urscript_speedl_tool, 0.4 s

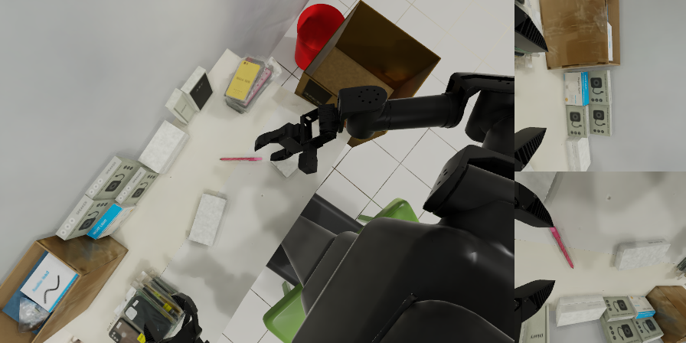R 32 734 118, -69 68 -24, -72 -61 33, 71. L -268 658 -321, -71 25 66, 69 2 72, 94. Camera 857, 2 100 8, 100 -2 0

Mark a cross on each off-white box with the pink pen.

speedl(in_tool([0.003, 0.028, 0.047, 0.30, 0.09, -0.64]), a=5) # right
rq_move(82) # right
speedl(in_tool([0.000, 0.000, 0.000, 0.00, 0.00, 0.00]), a=5) # left
rq_move(0) # left
